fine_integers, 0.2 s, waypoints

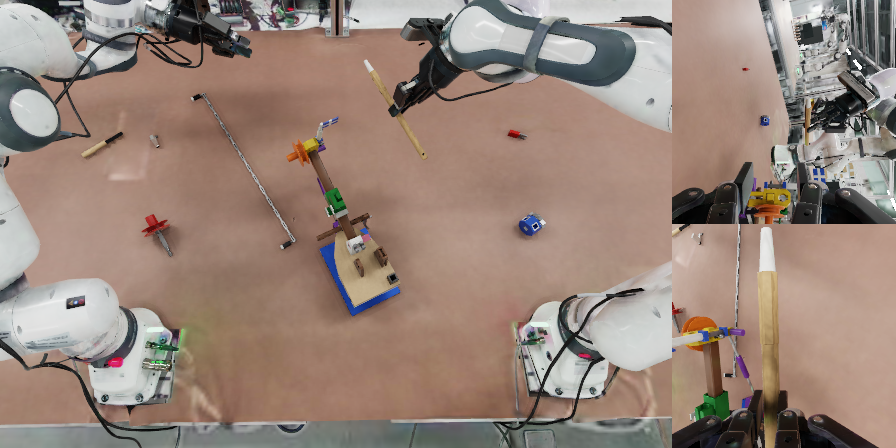R 451 -121 299, -10 50 -86, 49 -73 -48, 13. L 631 229 302, -31 -93 -18, -22 -12 97, 37. Camera -85 18 1042, 34 0 -94, -1 -100 -1
45139,-12125,29932,-25118,-7033,-501,1341,63090,22893,30218,17017,-4341,-1109,3656

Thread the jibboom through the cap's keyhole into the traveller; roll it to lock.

49233,-7424,28523,-24727,-6952,-641,44,63090,22893,30218,17017,-4341,-1109,3600
